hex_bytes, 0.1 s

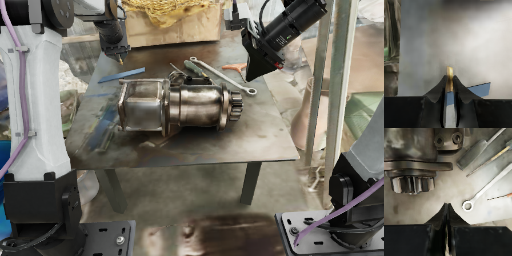R 126 325 520, -64 76 14, 3 -15 99, 0. L -236 385 738, -12 71 69, 99 0 17, 8. Camera 428, -2 69 73, 100 2 0

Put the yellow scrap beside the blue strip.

800800800800800800FFF7F87FE8077FE7F6800FFF
